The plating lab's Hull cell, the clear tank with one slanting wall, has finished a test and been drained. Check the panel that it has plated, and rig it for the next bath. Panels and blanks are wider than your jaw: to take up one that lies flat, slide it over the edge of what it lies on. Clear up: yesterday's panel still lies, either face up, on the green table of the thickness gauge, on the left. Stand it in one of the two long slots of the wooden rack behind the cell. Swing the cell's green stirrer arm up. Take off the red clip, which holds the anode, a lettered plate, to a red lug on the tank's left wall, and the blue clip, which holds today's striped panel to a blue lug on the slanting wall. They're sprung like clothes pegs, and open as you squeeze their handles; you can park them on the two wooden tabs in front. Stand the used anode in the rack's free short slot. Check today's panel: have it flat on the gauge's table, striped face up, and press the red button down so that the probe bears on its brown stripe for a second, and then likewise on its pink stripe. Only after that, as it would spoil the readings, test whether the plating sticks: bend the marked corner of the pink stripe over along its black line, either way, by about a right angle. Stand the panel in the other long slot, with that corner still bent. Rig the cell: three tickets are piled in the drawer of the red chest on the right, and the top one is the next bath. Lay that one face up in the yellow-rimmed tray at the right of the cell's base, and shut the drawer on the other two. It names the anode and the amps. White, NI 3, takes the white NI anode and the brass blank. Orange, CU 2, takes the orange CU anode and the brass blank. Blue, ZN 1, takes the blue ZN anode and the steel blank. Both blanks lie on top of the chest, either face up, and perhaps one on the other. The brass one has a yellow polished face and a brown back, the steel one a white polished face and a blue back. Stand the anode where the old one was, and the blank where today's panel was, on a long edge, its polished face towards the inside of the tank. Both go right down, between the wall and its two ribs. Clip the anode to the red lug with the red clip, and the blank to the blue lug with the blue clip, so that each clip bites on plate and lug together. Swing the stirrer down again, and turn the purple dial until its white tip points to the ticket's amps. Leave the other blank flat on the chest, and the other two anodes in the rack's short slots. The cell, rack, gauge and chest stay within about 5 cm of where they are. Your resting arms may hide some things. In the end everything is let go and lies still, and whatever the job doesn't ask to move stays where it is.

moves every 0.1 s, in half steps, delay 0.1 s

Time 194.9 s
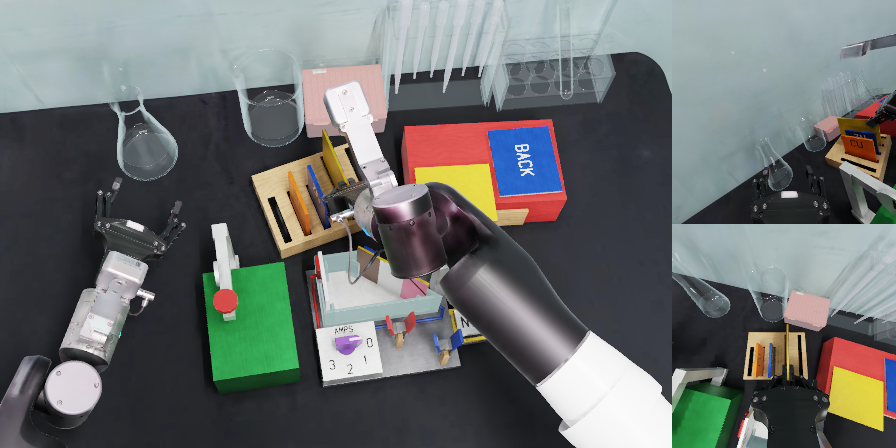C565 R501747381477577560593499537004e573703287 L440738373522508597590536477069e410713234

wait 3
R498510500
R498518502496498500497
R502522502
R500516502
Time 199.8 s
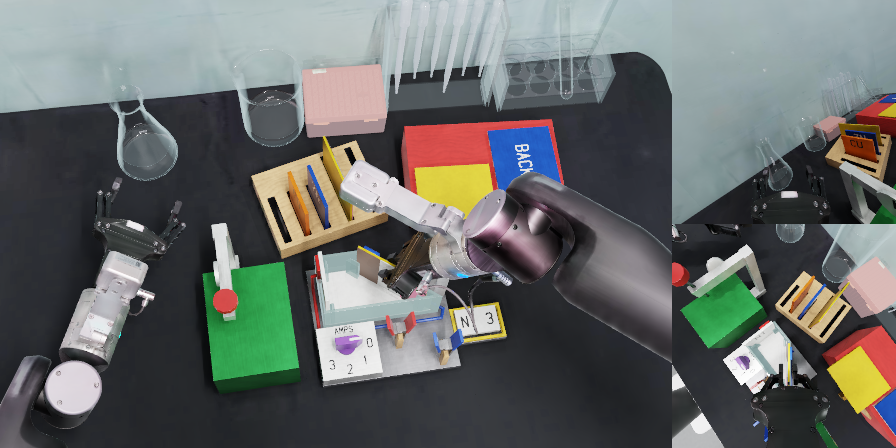C565 R514750353459588523550500587016e602678290 L440738373522508597590536477069e410713234

R504500504
R502498504
R502498504
hold
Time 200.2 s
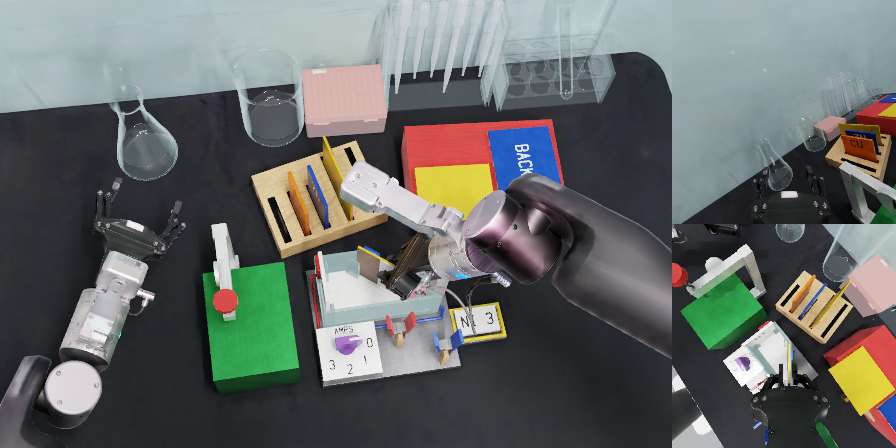C565 R514751353459588523550500587016e602676291 L440738373522508597590536477069e410713234

hold
hold
hold
R500500500500500500484 L500500500500500500460
R500500500500500500484 L500500500500500500460
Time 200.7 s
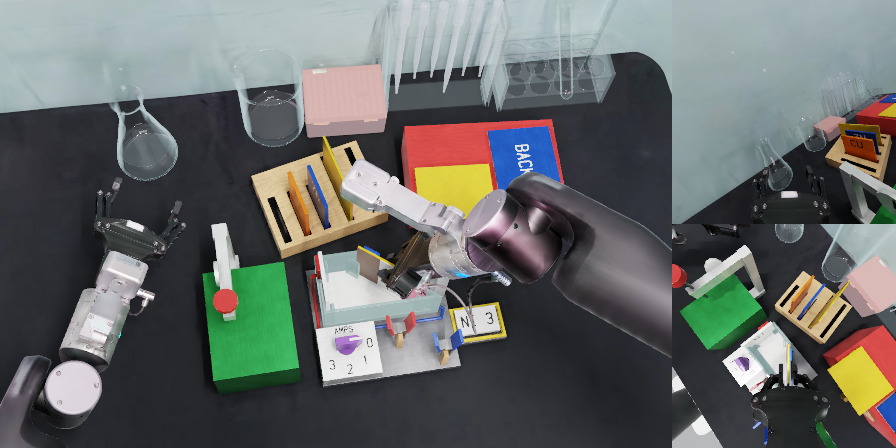C565 R514751354459588523550500587013e602676291 L440738373522508597590536477064e410713234

R500500500500500500492 L500500500500500500463
L500500500500500500482
L500500500500500500493
hold
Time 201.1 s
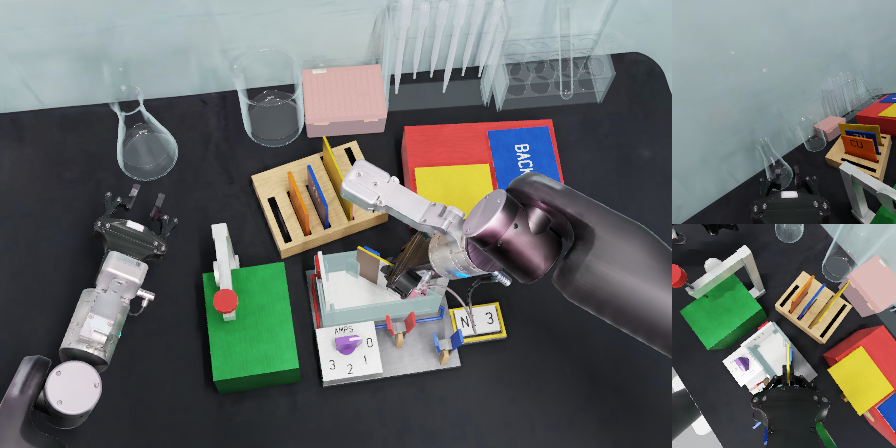C565 R514751353459588523550500587004e602676291 L440738373522508597590536477023e410713234

hold
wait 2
R500490500 L512494495500508502500
R500480500 L523488490498514502500
R500468500 L542474479498526506500
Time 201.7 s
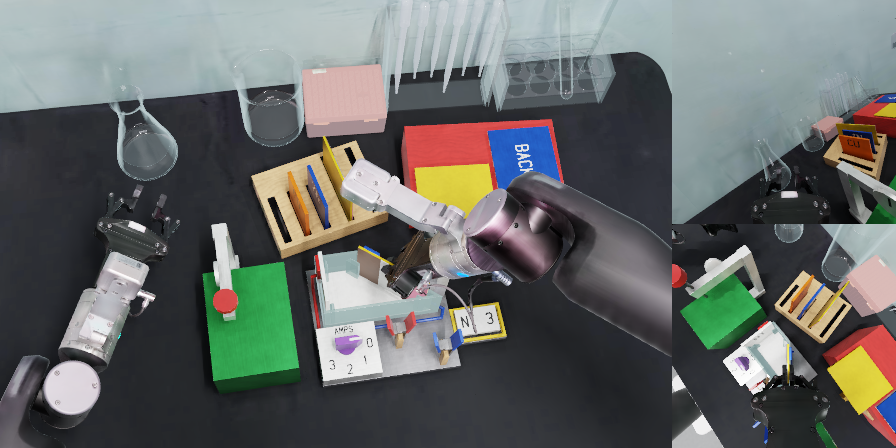C565 R515750353459588523550500586004e602675291 L441738373525508596589536474023e409712234

R498462500 L557466470495536508500
R498460502 L567458461495546510500
R498460502e504466506 L574452458495550510500
R496450500e504460506 L576448452497552510500
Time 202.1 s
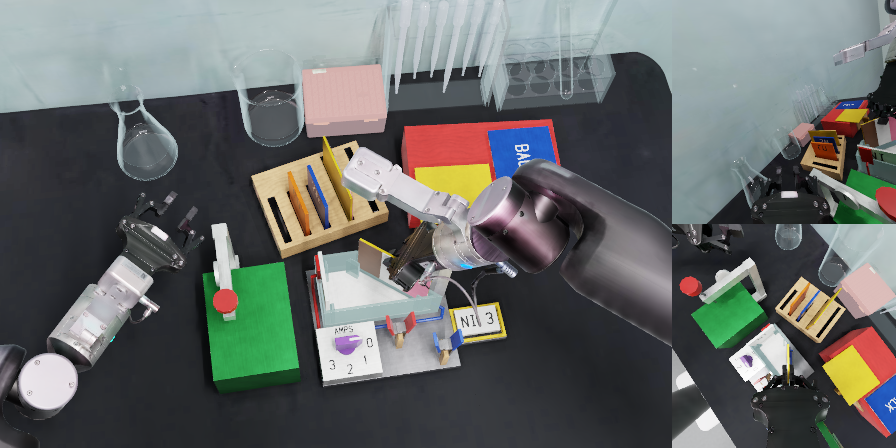C565 R515743353459588523550501586004e603673291 L454732366550514585577539449023e402707235

R496442502 L578446450497554512500
R488428495512482501497 L576448448497554512500
R485418491520464502497 L574446448497554510500
R475428484530450502497 L571450445497554510500
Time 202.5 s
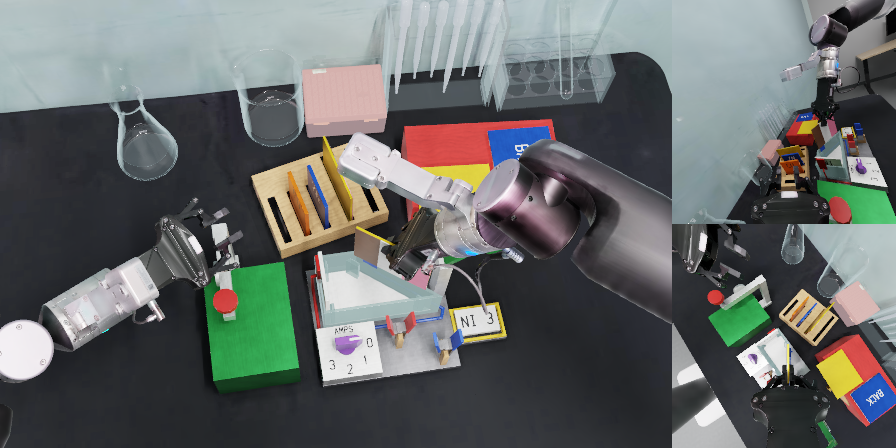C565 R513732353457587524543497590004e605665291 L470722354578521559548541422023e397700240

R467446481538444501497 L564450449497552510500
R457454462540446497497 L551458460500542506500
R449450456541452493497 L543464467500532504500
R457460462531466494497 L528480476500522504500
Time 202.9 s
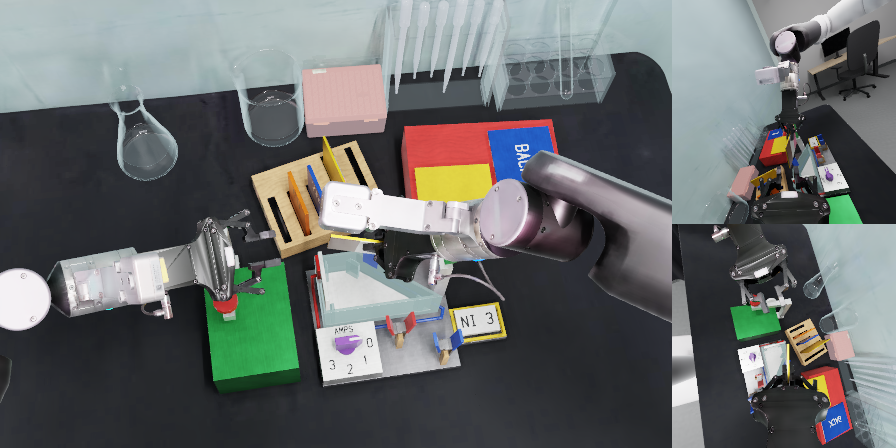C565 R506720348448580528507471595004e608657290 L482714344592527529517541410023e398697249

R472472474518480495497 L519484485500516502500
R485486487508490497497 L511492493500508502500
R491492491504494498497 L506494496
R494498496 L504498498
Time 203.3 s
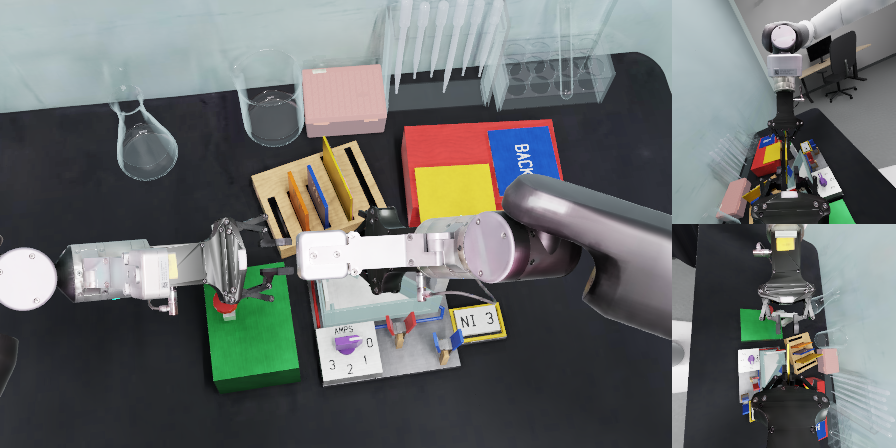C565 R501715344446578531494460591004e608654290 L486711341594529521508541409023e399696253

R496498496 Le496492506
Le496492504
hold
hold
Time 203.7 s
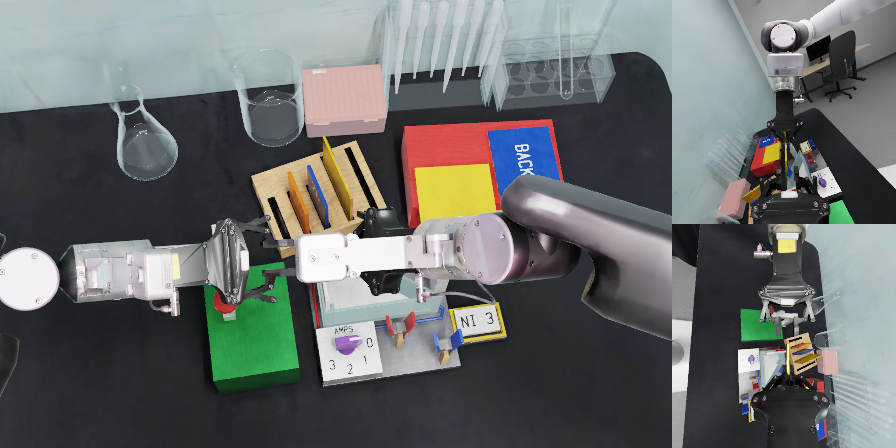C565 R501715344446578531494460591004e608653290 L486711341593529520507541409022e398696253

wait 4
L518504503500502498500
L536510507
L544514508
L540512507
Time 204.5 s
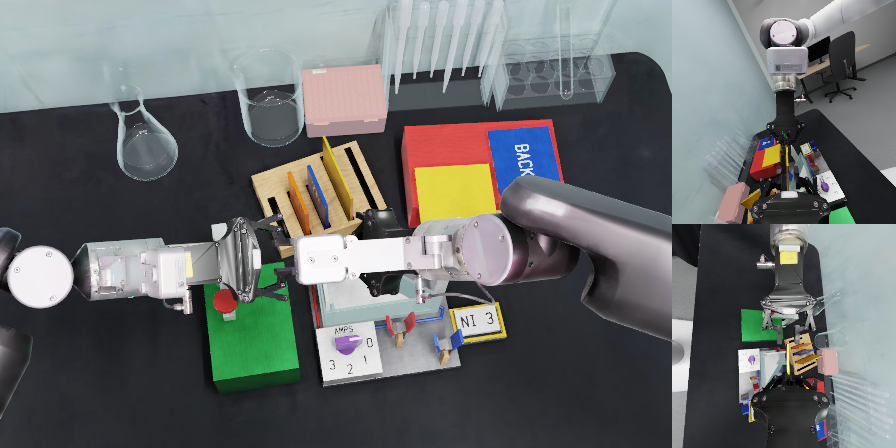C565 R501715344446578531493460591004e608653290 L490712342594528520507541409022e400697255

L526508504
L514504503
L504502502
hold
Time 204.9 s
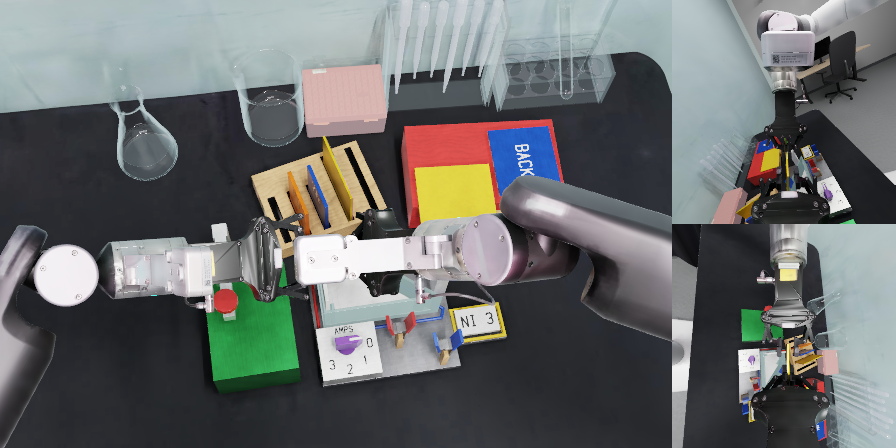C565 R501715344446578531493460591004e608653290 L495714342594528520507541409022e403698257

hold
hold
L500502500498500500477
L500502500500500500477
L502500500500500500487
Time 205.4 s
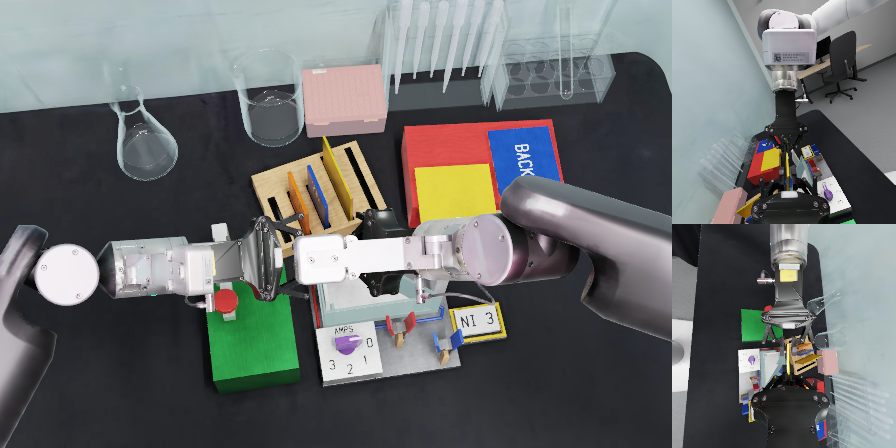C565 R501715344446578531493460591004e608653290 L495714342594528520507541409009e403698257

hold
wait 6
R500502500500500502515
R500502500500500502515
R500502500500500500512
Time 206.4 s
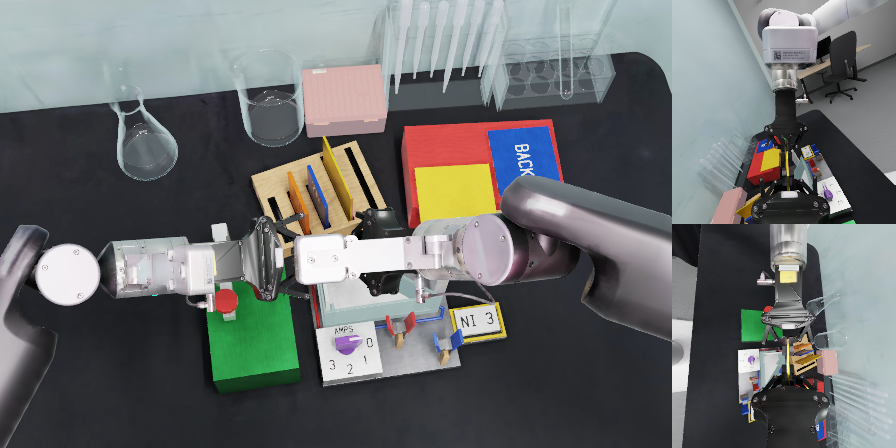C565 R501715344446578531493459591010e608653290 L495714343594528520507541409004e403698257

hold
hold
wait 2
R510486495
R519472489
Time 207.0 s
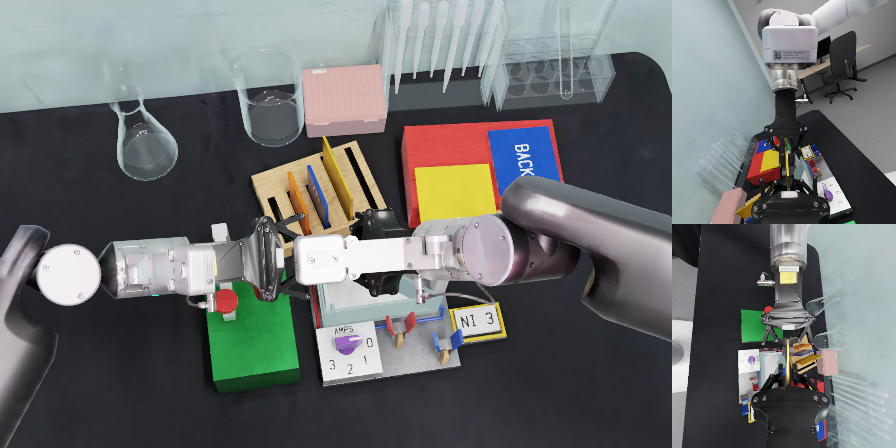C565 R501715343446578531493459591017e608653289 L495714342594528520507541409004e403698257

R527458486 L488500499495494494497
R529454484 L476500498489490487497
R519466489502502504500 L450502494476478470497
R506480495500504506500 L433498491467466457497
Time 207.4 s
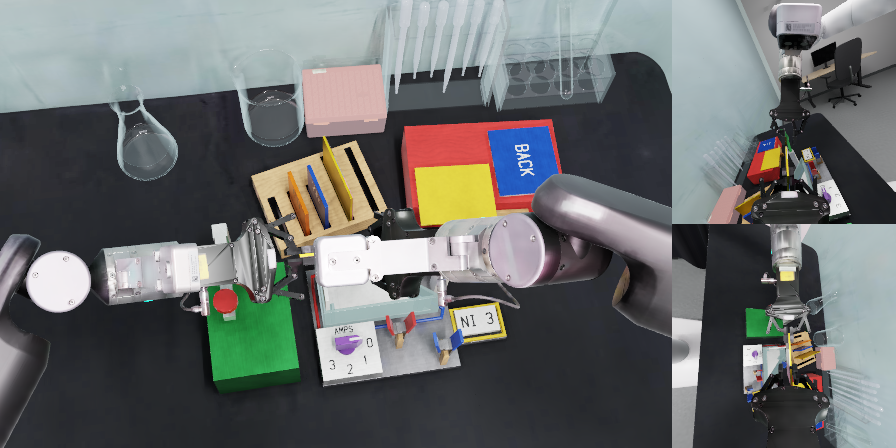C565 R506708340445578531494460591017e612651286 L492713342595521523515535407004e401699253

R500492494498504506500 L419506483462464453497
R498496494498504504500 L417504479460466451497
R498498494500504504500 L415506479462466449497
R496498496500502504500 L418508477462468447497
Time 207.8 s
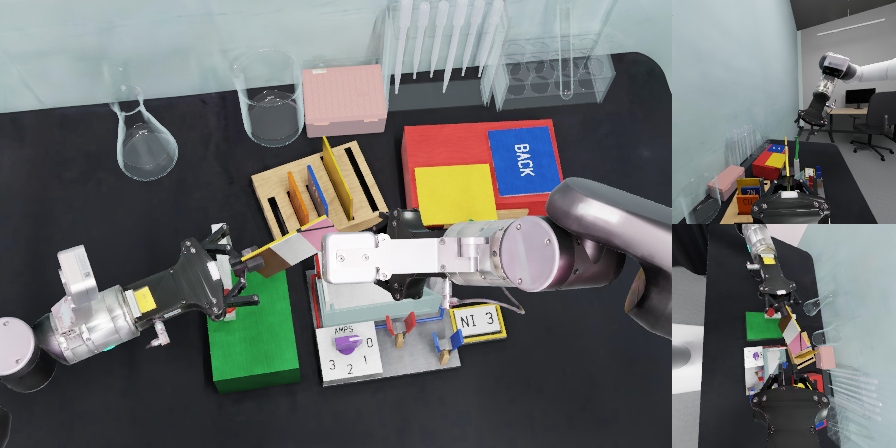C565 R506706339444576532497460592017e614651285 L477710340590496544544499410004e397701236

R491502493497504508500 L418516475462468447497
R483504491495506512500 L418522477464468447497
R475510486493508513500 L422534478464468445497
R471512488493510513500 L423542480464468445497
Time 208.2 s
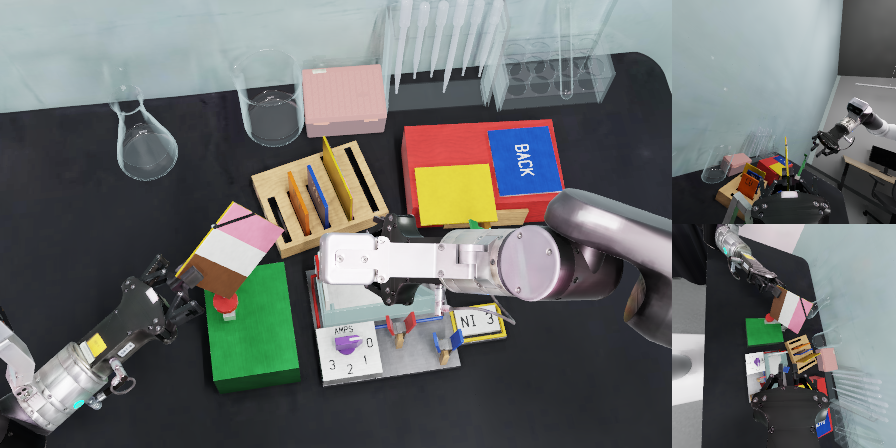C565 R503706338440573532503462592017e614654285 L459711337571478566555458427004e396701220

R453524484491512517500 L427556482462468445497
R437532483488514523500 L429566484462466445497
R427544484486514525500 L443582485462468445497
R427546488486516525500 L453592488460470447497
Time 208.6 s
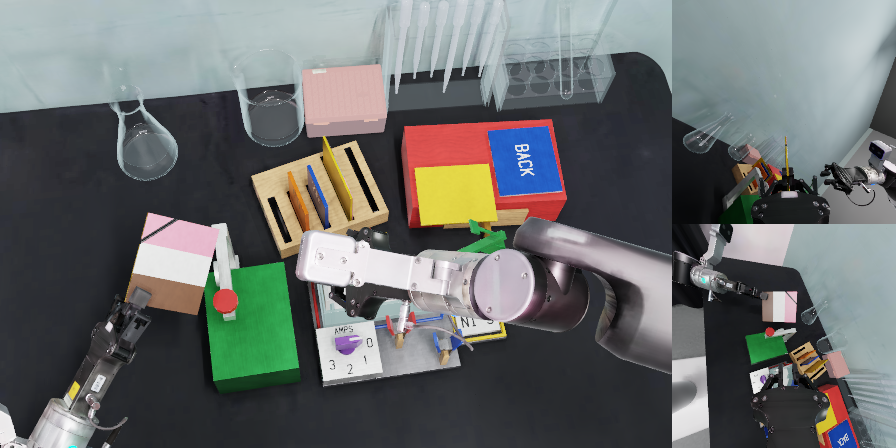C565 R493711337434566535518469593017e611662287 L444722335543474587544422455004e402705208

R428550494486518523500e457582515 L473606492458472446497
R426552496486518525500e453586510 L489612491458472444497
R428550500484520525500 L515600489464478451497
R434550503482520521500 L529582488471486462497
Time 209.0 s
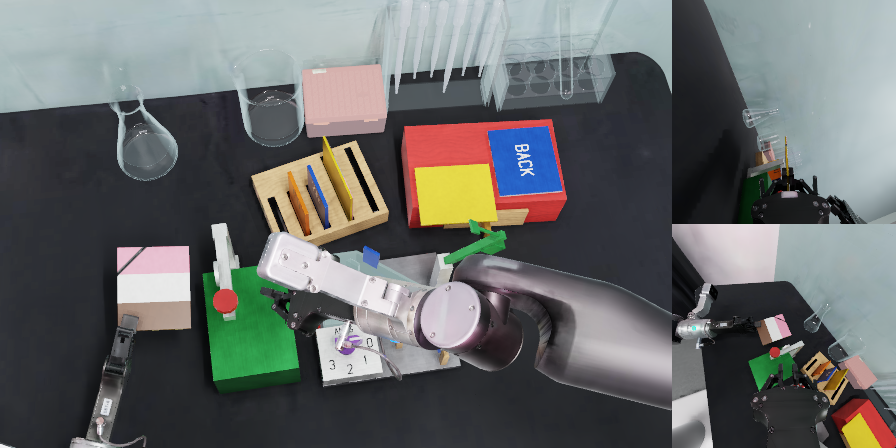C565 R479720337428557539535481592017e603677290 L439742334517490598515402487004e412711202

R437544505486516519500 L537550495482492474497
R443542505487516517500 L536530499489496487497
R460532503491512513500 L548512504496498494497
R472520500493506509500 L557504509
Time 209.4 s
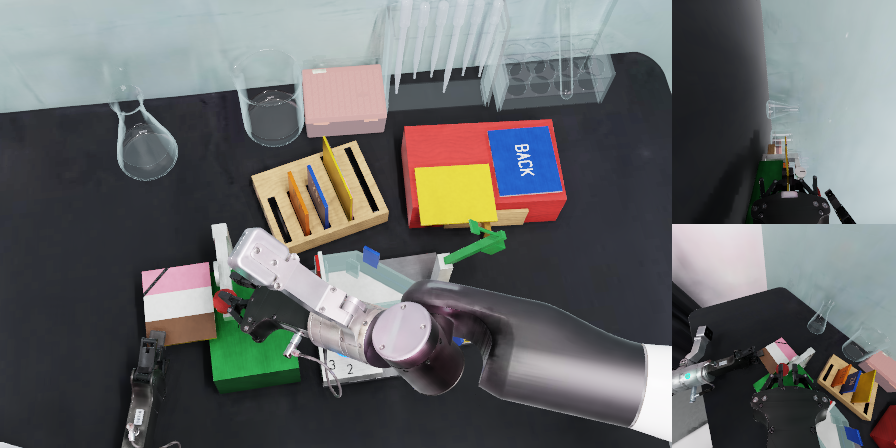C565 R467728338426552543547495588017e594687291 L446752333510500599501400500004e420715200

R484512503496504506500 L554502508
R490506503 L540504505
R492504501498502502500 L522504502
R494502502 L512506501
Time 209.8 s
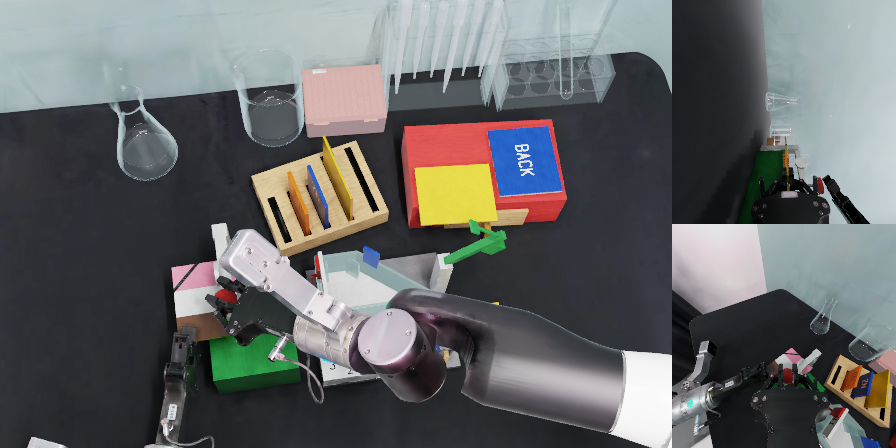C565 R464730338425550543549499587017e591691290 L454752334510499599500400499004e424718202

L506508500
L504510500
L502506500
hold
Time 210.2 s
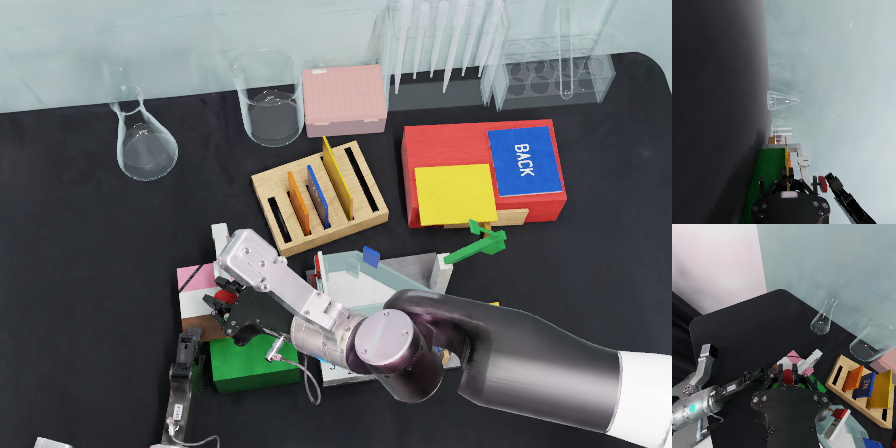C565 R464730338425550543550500587017e590691290 L455753335510500600500400500004e425718202

hold
L504502498
L504502498
hold
hold
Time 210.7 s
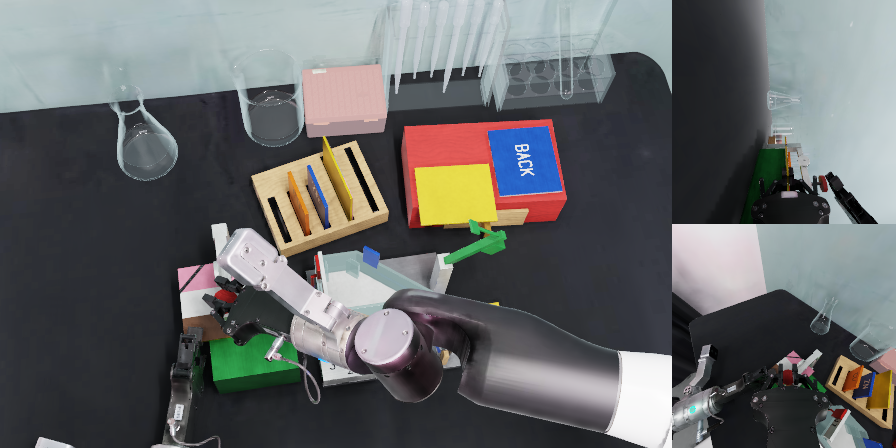C565 R464730338425550543550500587017e590691290 L456753334510500600500400500004e426718202

hold
R500500500500502500483 L500500500498500500514
R500500500500502500483 L500500500498500500508
R500500498500500500491 L500500498500500500505
hold
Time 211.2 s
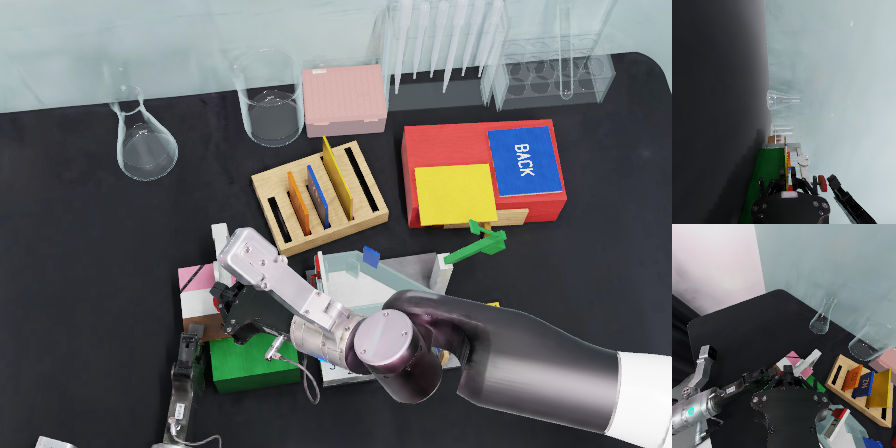C565 R464730338426550544551500586000e590691290 L456753335510500599499400500012e426718202

hold
hold
R500510500
R502518502
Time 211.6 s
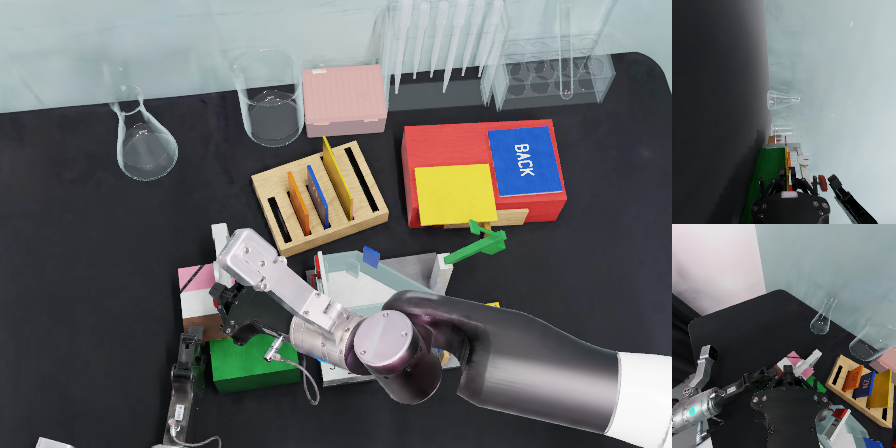C565 R464730338425550544551500586000e590691290 L456753334510500599499400500011e426718202

R502530500
R500534500
R500532498
R500530498
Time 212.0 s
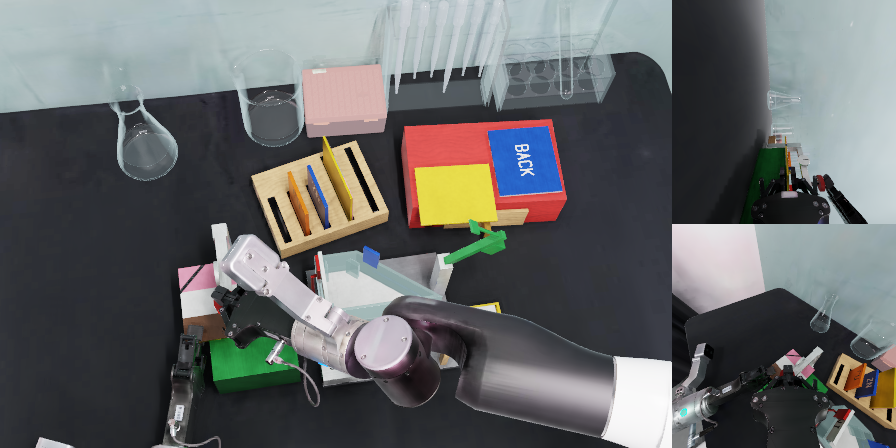C565 R464735339425549544551500586000e590693290 L456753334510500599499400500011e426718202

R500520498
R502512498
R502508498
R500508498
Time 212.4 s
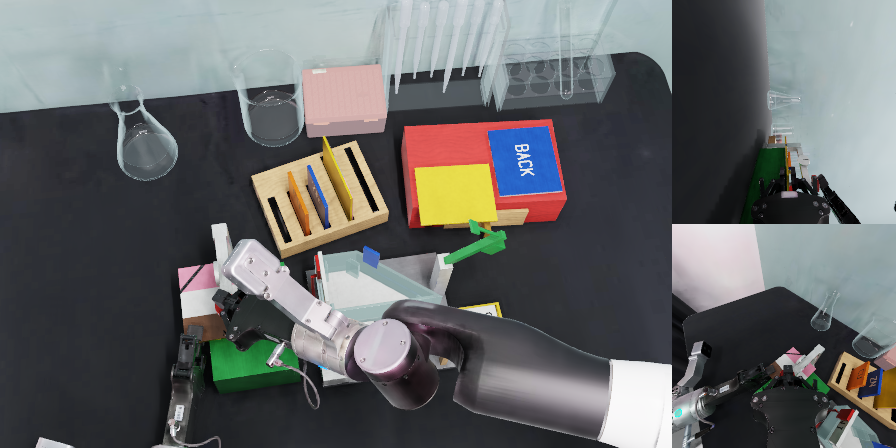C565 R464737339425549544551500586000e589693289 L456753334510500599499400500011e426718202

R502508498
R502508498
R502508498
R502506498
R502506498
R502506498
R502506498
R500504498
R500504498
R502506498
R502506498
R500504498
R500504498
R502506498
R502506498
R500504498
R500504498
R502504498 L500500502500500500489
R502506498 L500500502500500500489
R502506498 L500500500500500500495
R500504498
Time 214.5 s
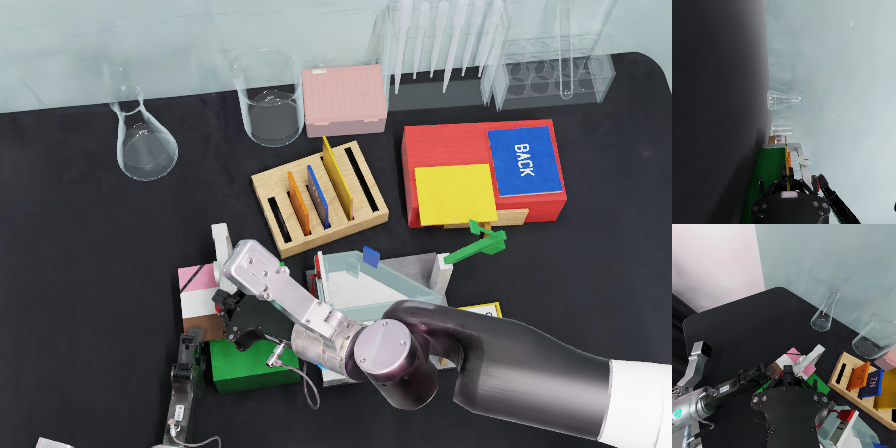C565 R463737339425549544551500586000e589693289 L456753334510500599499400500004e426718202

R500504498
R502506498
R502494498
R500482498
R502474500 L500498500
R500464504 L500496498
R500468506 L503496484
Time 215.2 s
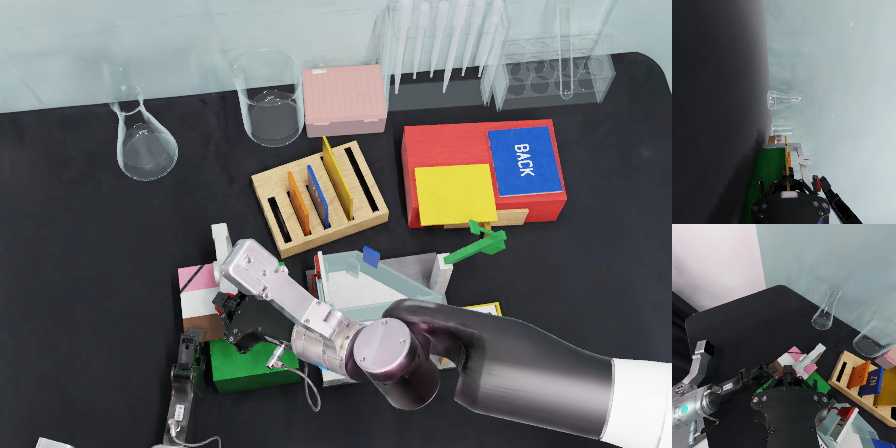C565 R464736338426551543550500586000e590693289 L456753334510500599500400500004e425718202

R500476506 L506496472
R500484506 L510498451
R500486506 L513498437
R500486506 L513502443
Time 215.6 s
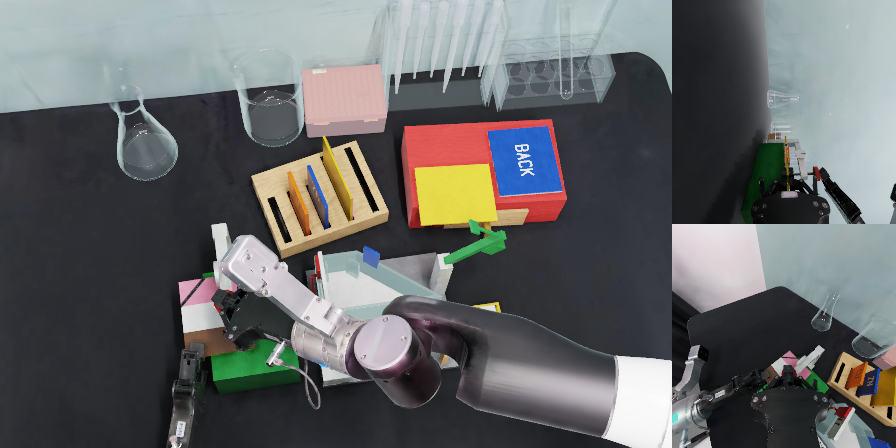C565 R464734337426551543550500586000e590692290 L457753328510500600500400500004e425716198

R498486506 L510500457500502500497
R500490506 L506498476
R500494502 L503502488
R498496502
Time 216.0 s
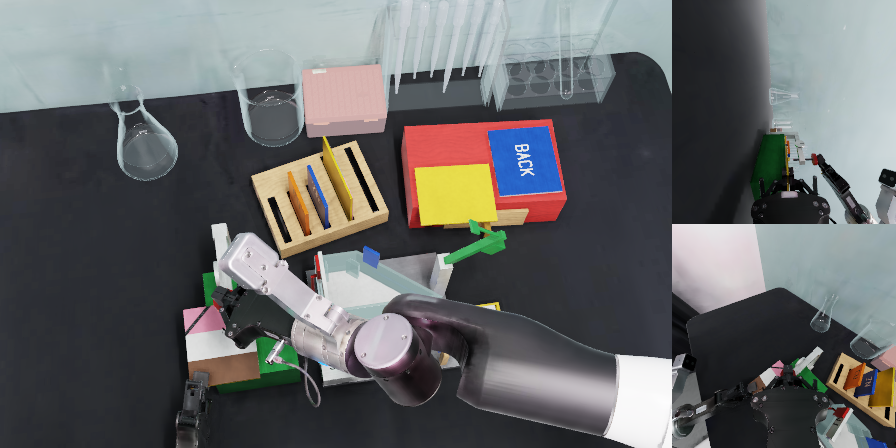C565 R464733338426550544551500586000e590692290 L458753320511500599500400500004e425713192

R498496500
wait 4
L502500500500500500514
L500500500500500500508
L500500500500500500505
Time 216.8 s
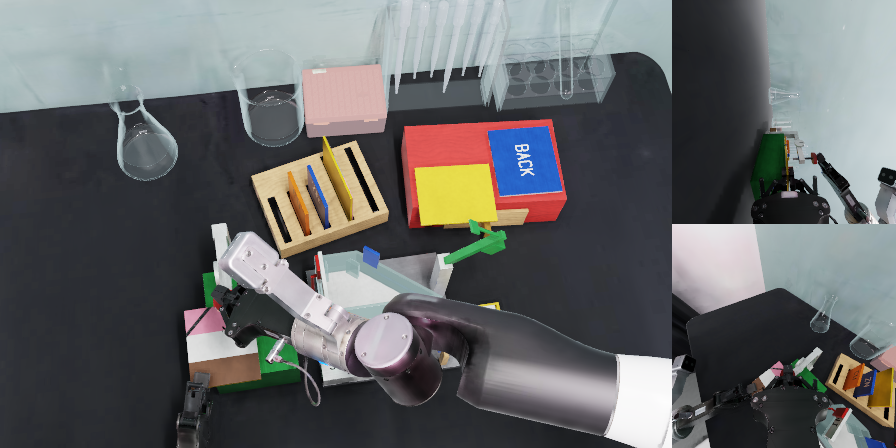C565 R464732338425550544551500586000e590692290 L459753320511500599500400500008e425713192

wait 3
R500506500
R500512500
R500522500
R502532500
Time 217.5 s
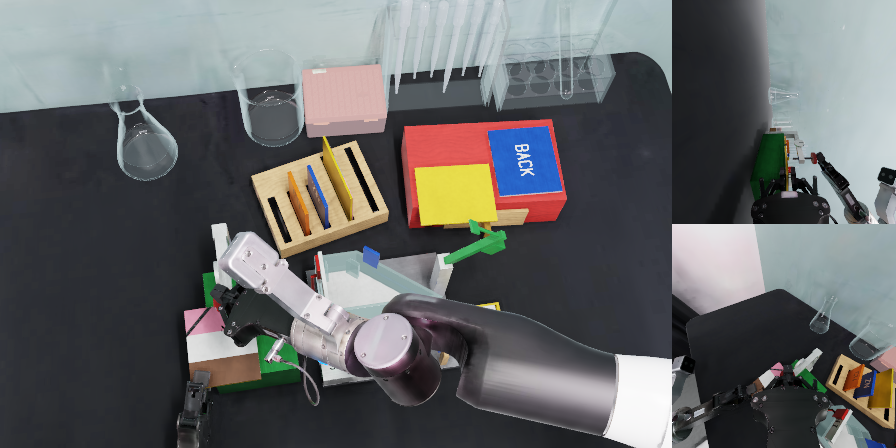C565 R464733339425549544551499586000e590692290 L459753320511500599500400500011e425713192

R502532498
R502530498
R502520496
R502514496
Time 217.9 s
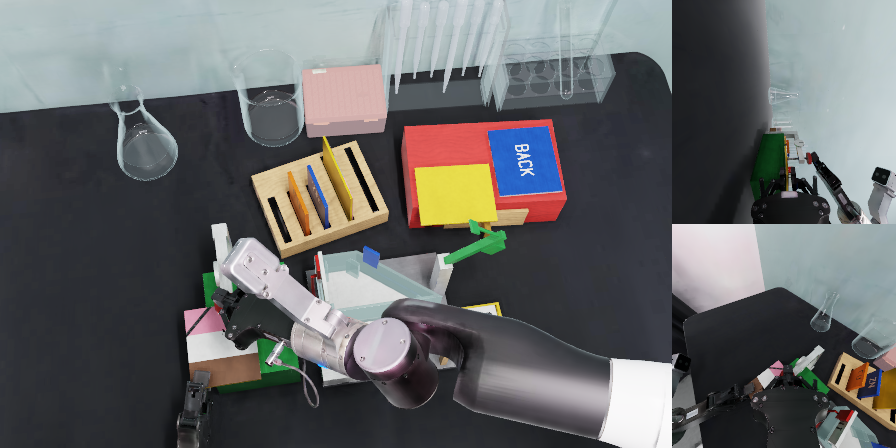C565 R463736339425549544551499586000e589693289 L459753320511500599500400500011e425713192

R502510496
R502510496
R502510496
R502510496
R502508498
R502506498
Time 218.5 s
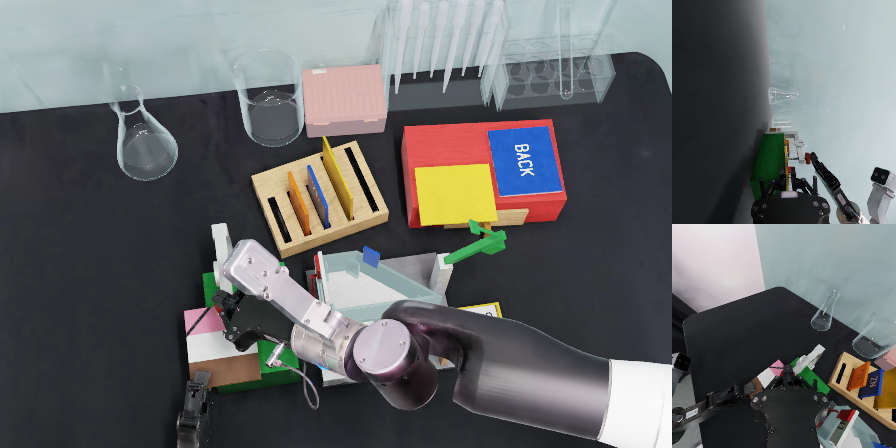C565 R463737339425549544551500586000e589693289 L459753320511500599500400500011e425713192

R502506498
R502506500
R502506500
R502506498
R502506498
R502506498
R502506498
R502506498
R502506498
R502506498
R502506498
R502506498
R502506498
R502506498500500500522 L500500500500500500489
R502506500500500500522 L500500500500500500489
R504506500500500498518 L500500500500500500495
R506508502500500498505
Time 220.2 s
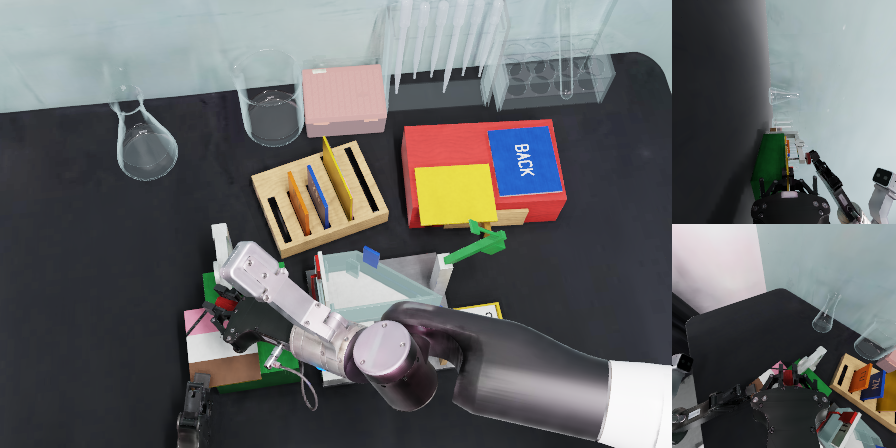C565 R463736338424548544550500587018e589694289 L459753320511500599500400500004e425713192

R508508505
R508508505
R508508505
R508492505
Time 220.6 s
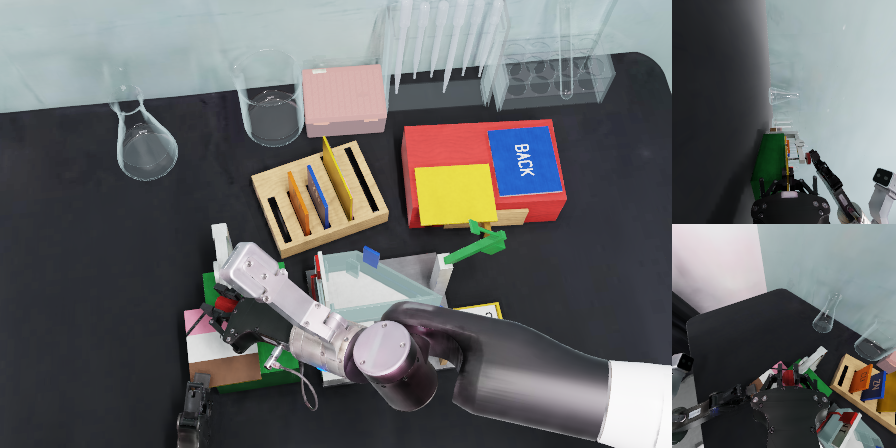C565 R462736338424548544550500587020e589693289 L459753320511500599500400500004e425713192

R508474505
R510458505506498496500 L500496500
R505444508514494499500 L500492500
R515438511534486499500 L496492500
